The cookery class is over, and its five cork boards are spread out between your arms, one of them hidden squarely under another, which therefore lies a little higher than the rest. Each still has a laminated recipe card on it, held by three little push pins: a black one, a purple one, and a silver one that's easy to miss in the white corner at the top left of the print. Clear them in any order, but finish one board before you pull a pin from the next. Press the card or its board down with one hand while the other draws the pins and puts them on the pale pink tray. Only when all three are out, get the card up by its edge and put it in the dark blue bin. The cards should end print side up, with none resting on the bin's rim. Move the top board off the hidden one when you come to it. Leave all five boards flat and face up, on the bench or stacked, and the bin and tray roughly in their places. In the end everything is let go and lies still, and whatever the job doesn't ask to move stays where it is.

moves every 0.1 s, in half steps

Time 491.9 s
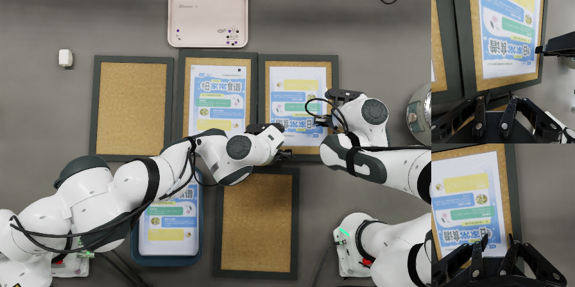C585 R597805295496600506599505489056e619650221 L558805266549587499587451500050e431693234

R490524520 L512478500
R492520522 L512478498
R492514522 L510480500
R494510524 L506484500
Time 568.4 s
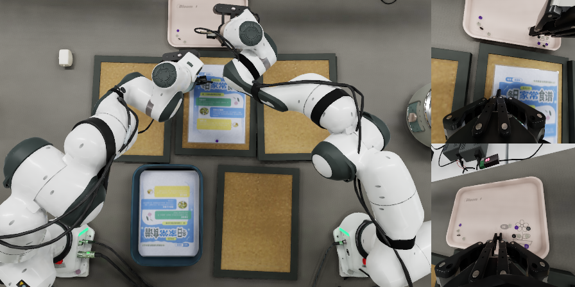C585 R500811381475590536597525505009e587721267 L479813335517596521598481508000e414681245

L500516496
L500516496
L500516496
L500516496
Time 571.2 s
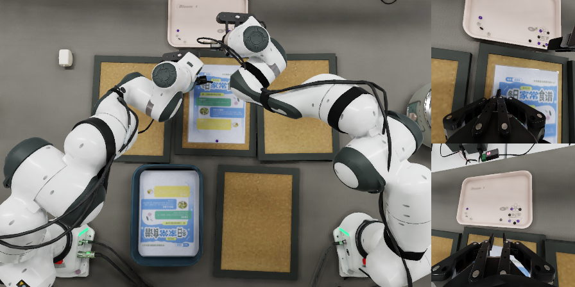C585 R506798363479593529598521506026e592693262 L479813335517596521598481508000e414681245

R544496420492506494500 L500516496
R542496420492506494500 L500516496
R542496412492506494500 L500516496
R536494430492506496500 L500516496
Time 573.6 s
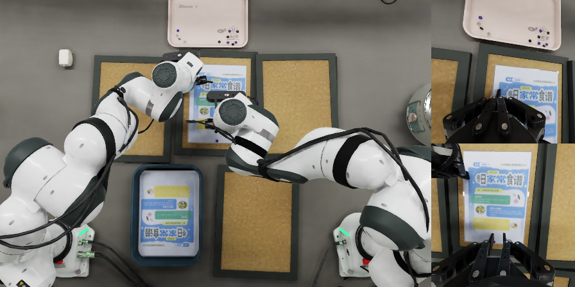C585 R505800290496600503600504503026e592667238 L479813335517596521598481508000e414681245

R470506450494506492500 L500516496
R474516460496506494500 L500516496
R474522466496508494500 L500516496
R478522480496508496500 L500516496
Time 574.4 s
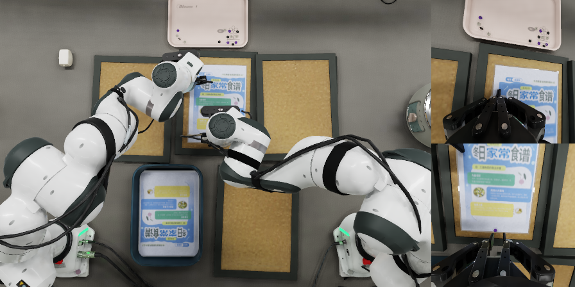C585 R503805279500600499600500503026e589668237 L479813335517596521598481508000e414681245

R476524514500506500500 L500516496
R474522518502506500500 L500516496
R472522520504506502500 L500516496
R470526522504506502500 L500516496
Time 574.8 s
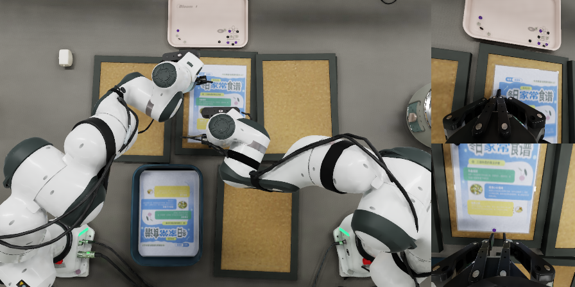C585 R503807278501600498600499503026e588669238 L479813335517596521598481508000e414681245

R472528522504506502500 L500516496
R474524524504506500500 L500516496
R474518526504506500500 L500516496
R474514526504506500500 L500516496
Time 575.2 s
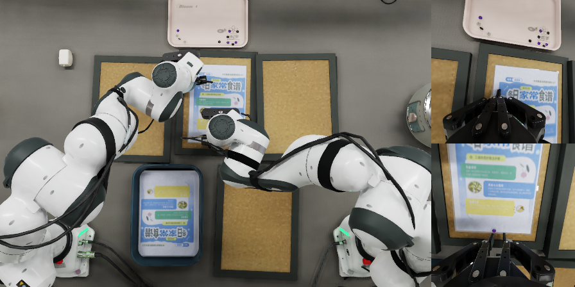C585 R503809277500600497600500503026e587670238 L479813335517596521598481508000e414681245

R474510528506506500500 L500516496
R474508528506506500500 L500516496
R474508528506506500500 L500516496
R476508524504506500500 L500516496
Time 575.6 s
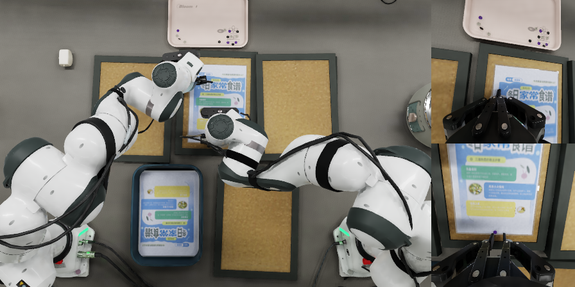C585 R502810279500600498600500501026e586671239 L479813335517596521598481508000e414681245

R480506520 L500516496
R488502516 L500516496
R496500510 L500516496
R502496504 L500516496
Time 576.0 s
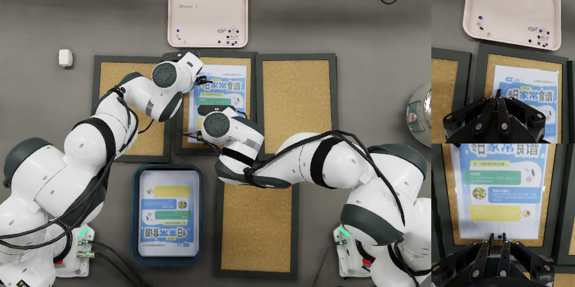C585 R499811281500600499600500500026e584674240 L479813335517596521598481508000e414681245

R506494500 L500516496
R508494496 L500516496
R508494496 L500516496
R506494496 L500516496
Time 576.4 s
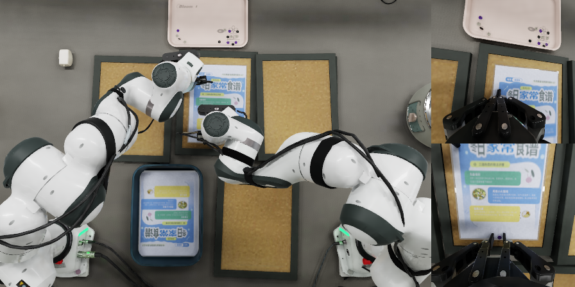C585 R499811281500600499600500500026e584674240 L479813335517596521598481508000e414681245

R506494496 L500516496
R504494498 L500516496
R504492498 L500516496
R504492498 L500516496
R504494498 L500516496
R504496496 L500516496
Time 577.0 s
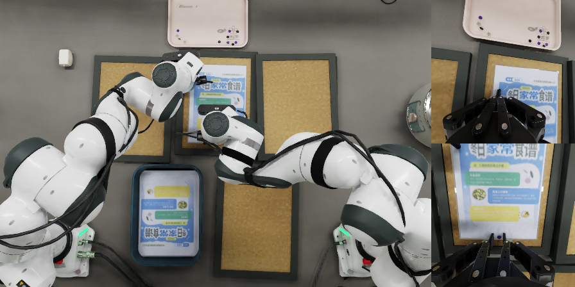C585 R500811281501600499600499500026e584673240 L479813335517596521598481508000e414681245

R504498496 L500516496
R504500496 L500516496
R504502496 L500516496
R502502496 L500516496
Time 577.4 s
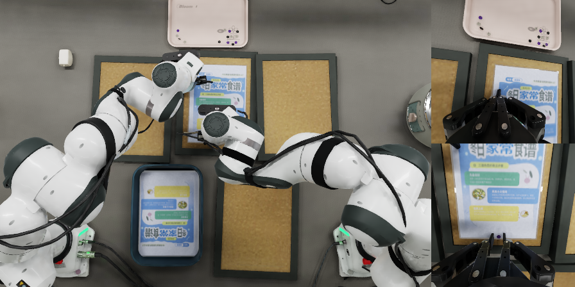C585 R500811281501600499600499500026e585673239 L479813335517596521598481508000e414681245

L500516496
L500516496
L500516496
L500516496
L500516496
R498502500 L500516496
R498504500 L500516496
R498504500 L500516496
R496506500 L500516496
R496506502 L500516496
R496508502 L500516496
R496508502 L500516496
R494510502 L500516496
R494512502 L500516496
R494514502502500502500 L500516496
R494514502 L500516496
R494516504 L500516496
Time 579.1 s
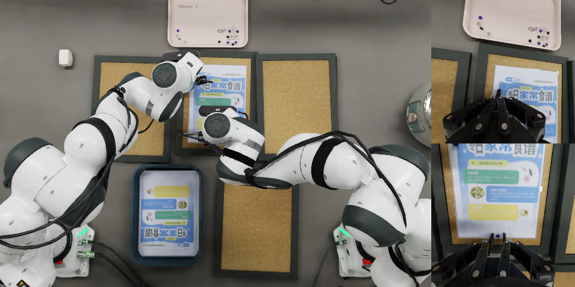C585 R501811280501600499600499500026e585673239 L479813335517596521598481508000e414681245

R494514504 L500516496
R492514506 L500516496
R492516506 L500516496
R492516506 L500516496
R492518508 L500516496
R492516508 L500516496
R492516508 L500516496
R492516508 L500516496
R492516508 L500516496
R492516506 L500516496
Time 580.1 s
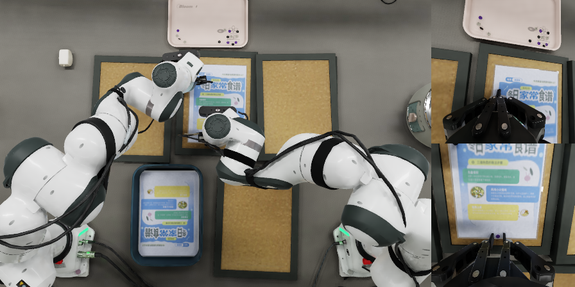C585 R500812280500600500600500500026e585673240 L479813335517596521598481508000e414681245

R494514506 L500516496
R494510506500500500474 L500516496
R494506506500500500474 L500516496
R494506506500500500475 L500516496
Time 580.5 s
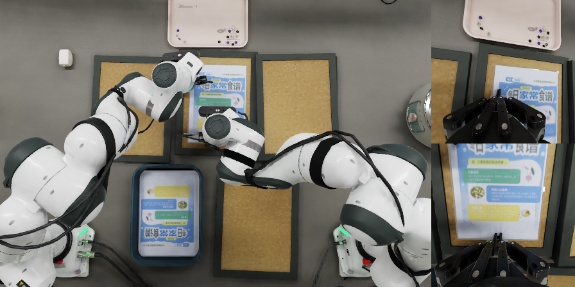C585 R500813280500600500600500500009e584674240 L479813335517596521598481508000e414681245

R498506504500500500491 L500516496
R498506504500500500491 L500516496
R498506504500500500491 L500516496
R498506504 L500516496
R498506504 L500516496
R498506504 L500516496
R498506504 L500516496
R498506504 L500516496
R498506504 L500516496
R498506504 L500516496
R498506504 L500516496
R498506504 L500516496
R498506504 L500516496
R498506504 L500516496
R498506504 L500516496
R498506504 L500516496
R498506504 L500516496
R498506504 L500516496
R498506504 L500516496
R498506504 L500516496
R498494504 L500516496
R498484504 L500516496
R498466504 L500516496
R498450504 L500516496
R498434506 L500516496
R500418508 L500516496
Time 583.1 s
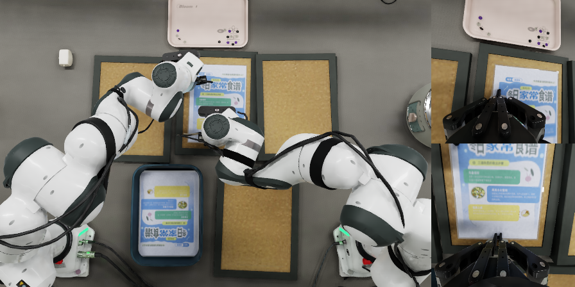C585 R500811281500600501600500500009e585673239 L479813335517596521598481507000e414681245

R510406528504500504491 L500516496
R526402540506500506491 L500516496
R544424556506498506491 L500516496
R560446568508498506491 L500516496
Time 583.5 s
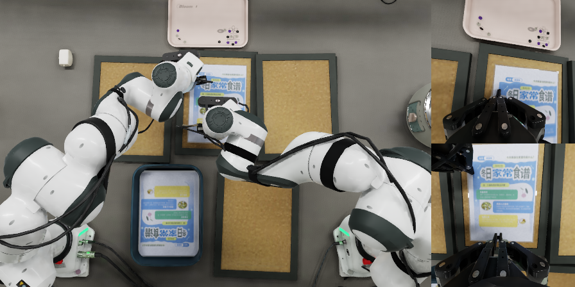C585 R499801289497600506600503499009e588670238 L479813335517596521598481507000e414681245

R566466572508496508491 L500516496
R552478548506496506491 L500516496
R542482550508496506491 L500516496
R530480556510494508491 L500516496
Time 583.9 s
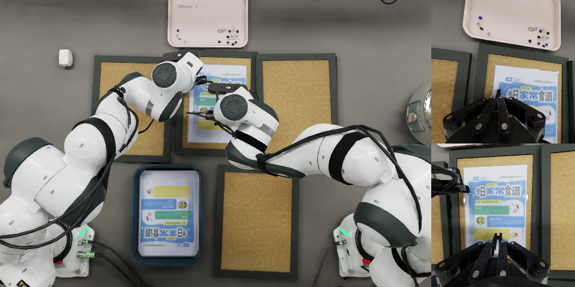C585 R505800301494599510600507498009e591669240 L479813335517596521598481507000e414681245

R526480572512494508491 L500516496
R522482556508494506491 L500516496
R520486564508494506491 L500516496
R510490572510494508491 L500516496
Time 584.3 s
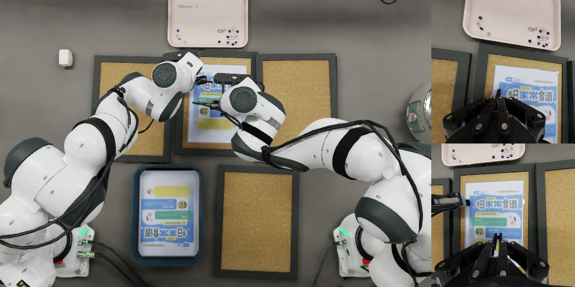C585 R508799310490598515599510499009e592669241 L479813335517596521598481507000e414681245

R504492588512494508491 L500516496
R500496570508494506491 L500516496
R496498576508494506491 L500516496
R492496582510494508491 L500516496
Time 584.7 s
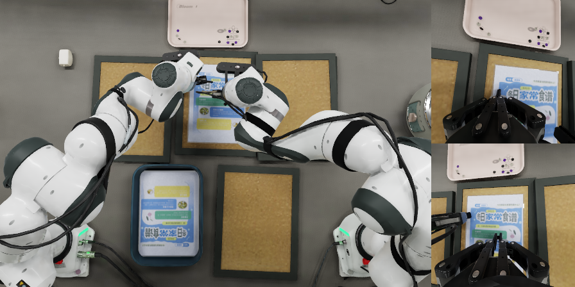C585 R509799320487597519599513499009e592671244 L479813335517596521598481507000e414681245

R491494596512494508491 L500516496
R496494576510496506491 L500516496
R494496580510496506491 L500516496
R492496586510496508491 L500516496
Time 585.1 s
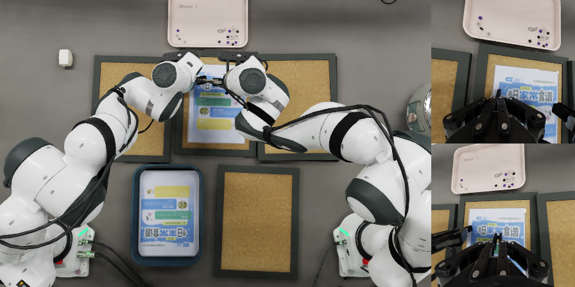C585 R508800333484595525599517500009e591676248 L479813335517596521598481507000e414681245

R489494596512494510491 L500516496
R492492578510494508491 L500516496
R494494584510496508491 L500516496
R492494588510496508491 L500516496
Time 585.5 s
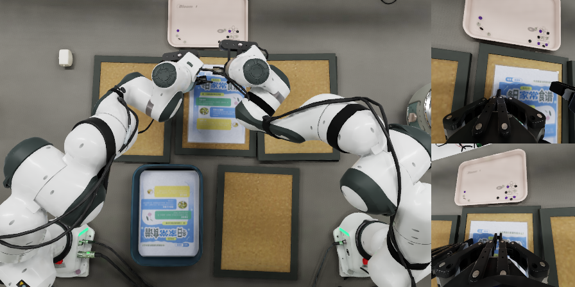C585 R507800344480593530598521501009e591681253 L479813335517596521598481507000e414681245

R489492600512496508491 L500516496
R492492580510496506491 L500516496
R492492586510496506491 L500516496
R490492590512496508491 L500516496
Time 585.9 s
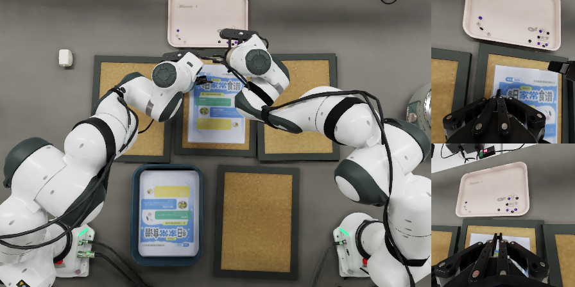C585 R506801355477591534597523502009e590687257 L479813335517596521598481507000e414681245

R487490602514494510491 L500516496
R492490584510496508491 L500516496
R492496588510496508491 L500516496
R488498592510496508491 L500516496
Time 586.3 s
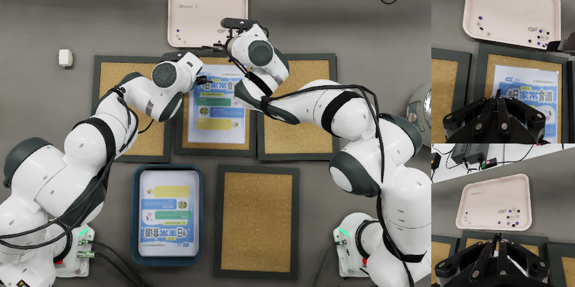C585 R506801367475588539597526504009e590694261 L479813335517596521598481507000e414681245

R484496584510496508491 L500516496
R482502576508496508491 L500516496
R482506568506496508491 L500516496
R480512560504496508491 L500516496
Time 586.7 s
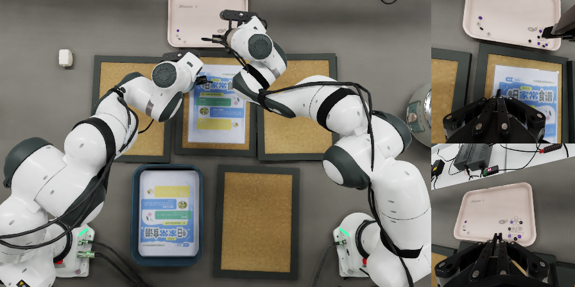C585 R505803375473586543596527506009e589702264 L479813335517596521598481507000e414681245

R480512554502498508491 L500516496
R484506542500498506491 L500516496
R484506534498498506491 L498516496
R486502530 L500516496
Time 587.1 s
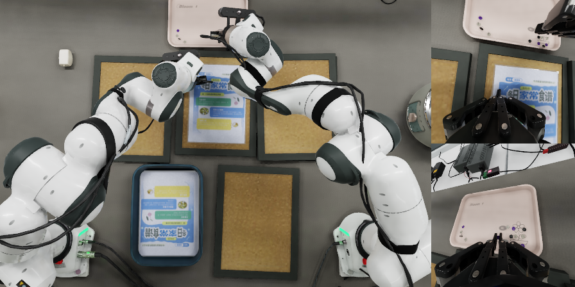C585 R502808381472585545596528507009e588712266 L479813335517596521598481507000e414681245

R486500526 L500516496
R488498524 L500516496
R490500522 L498516496
R490500520 L500516496
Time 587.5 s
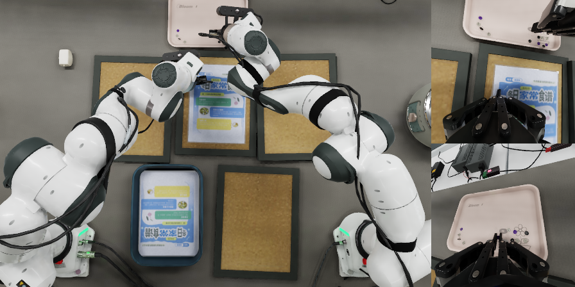C585 R501810384472585545596528507009e587717267 L479813335517596521598481507000e414681245

R490500518496498504491 L498516496
R490498516496498504491 L500516496
R490492512496498504491 L500516496
R492488508496498504491 L498516496
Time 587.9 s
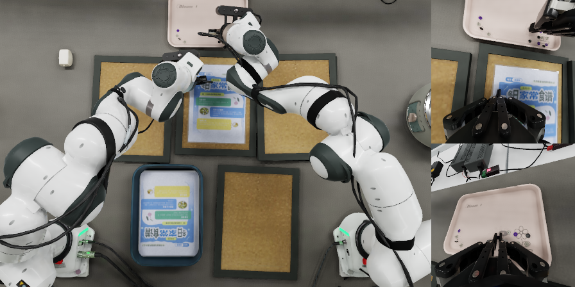C585 R501812385472584546596528507009e586721267 L479813335517596521598481507000e414681245

R492484506496496504491 L500516496
R494484504496496504491 L500516496
R496484504494498504491 L500516496
R498486504496498504491 L500516496
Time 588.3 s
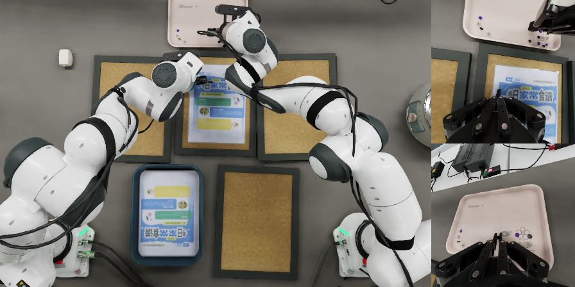C585 R500811386471585545595529507009e586722267 L479813335517596521598481507000e414681245

R500490504 L498516496
R502496502 L498516496
R504502500 L498516496
R502504498 L500516496
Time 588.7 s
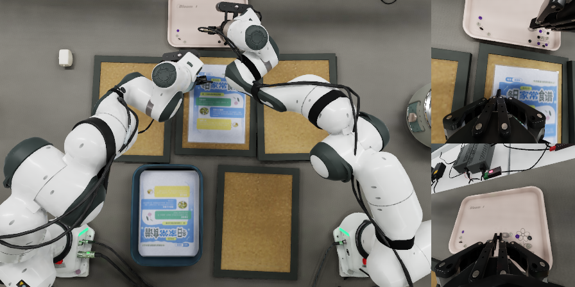C585 R500809386470585544595530507009e587722267 L479813335517596521598481507000e414681245

R500504496 L498516496
R498502496 L498516496
L498516496
L500516496
L500516496
L498516496
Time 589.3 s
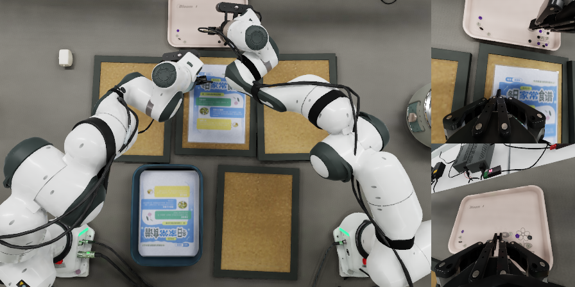C585 R500810386470585544595530507009e587722267 L479813335517596521598481507000e414681245

R500500498500500500517 L500502496
R500500498500500500517 L500490496
R500500498500500500517 L498468492498504502500
R500500498500500500507 L496446490500508504500
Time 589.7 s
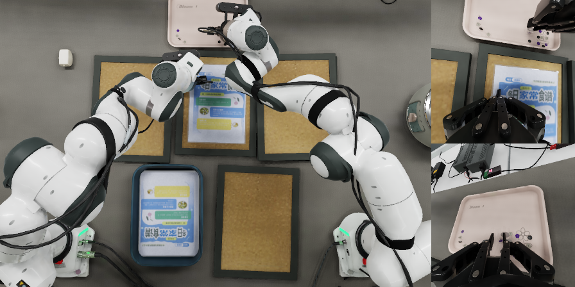C585 R500810386470585544595530507026e587722267 L479813335517596521598481507000e414681245

R500486498 L492440482502522504540
R500474500 L488434474506534506540
R502450496500500498529 L480436464508544506540
R504428492498500498529 L472444454510548508537
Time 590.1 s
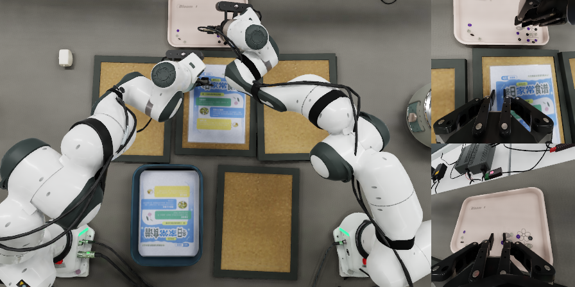C585 R499807387469584544595531508034e587720267 L480809335519596521598483490031e412679245

R512430460492502496528 L466452454510546506525
R522440430488502492515 L464456454510544506513
R528458414484504490500 L466460460510538506500
R537474398482506490500 L468460462510536506500
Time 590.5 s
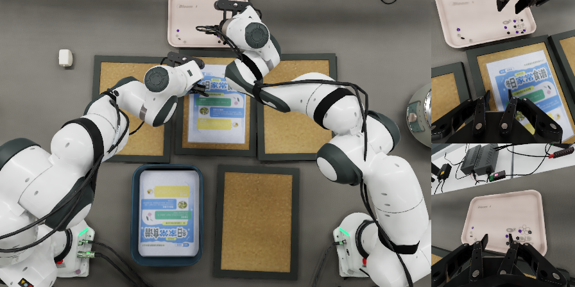C585 R499799381470586542595530508055e588709265 L478809331522595521594485469050e409676245

R543484392482508490500 L470460464510534506500
R549490386482510488500 L470460464510536506500
R542492414486510490500 L474460468508526504500
R544490416488510490500 L472460468508526504500
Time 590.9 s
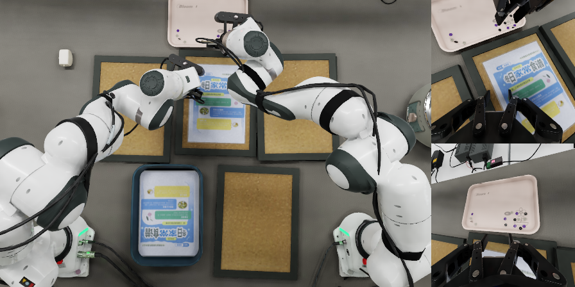C585 R501799367473590535596526505055e589696262 L477808328524595520588488455050e406674245

R546490414488510490500 L472460468510528506500
R551490406488510490500 L472460466512534506500
R544488426490510492500 L474462470508526506500
R544486422490510490500 L472462468508526504500
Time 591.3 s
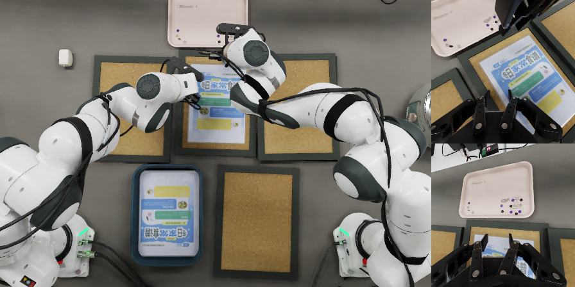C585 R504799355477592530597524503055e590688258 L476808326525595520582490443050e404673245

R546486418490510490500 L472462468510530504500
R547488406488512490500 L470462466510534506500
R542488426492512490500 L472462470508526506500
R544486422490512490500 L472462468510526506500
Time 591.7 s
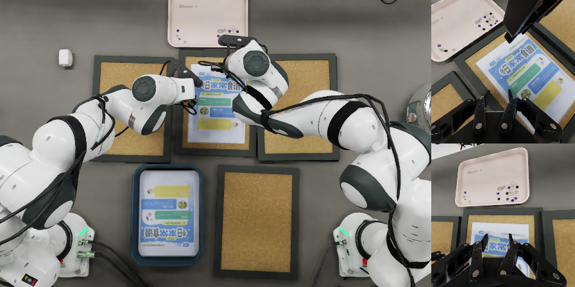C585 R507799344480595526598521501055e591681253 L474808324527594520573493432050e401672246

R546484420490510490500 L472460468510528506500
R548486408488510490500 L472462464512534506500
R542484428492510492500 L472464468508526504500
R540484424490512490500 L470464470510526504500
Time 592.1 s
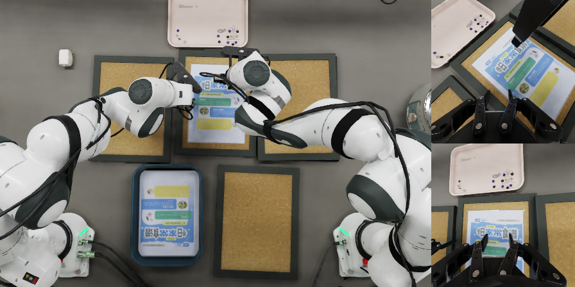C585 R510800332483596521598517499055e592675249 L474807322529594519564496423050e398671246

R540486418490512490500 L470464468510530506500
R542488408488512490500 L470464466512534506500
R536486428492510492500 L472464468510526506500
R538488424490510492500 L472464468510526506500
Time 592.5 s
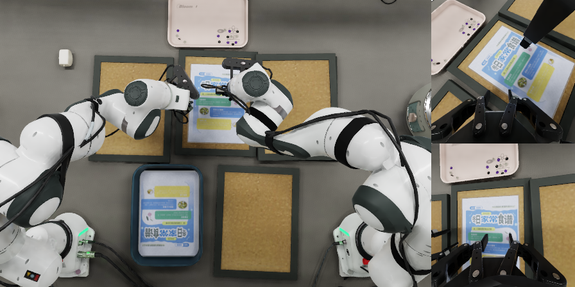C585 R513800321487598516599513496055e593671244 L472807320531593519553499415050e395670247

R540488420490510490500 L470466468510530506500
R540492408488512490500 L470466464512534508500
R532490428490510492500 L470468470510526506500
R530502428490510492500 L468470466510530508500
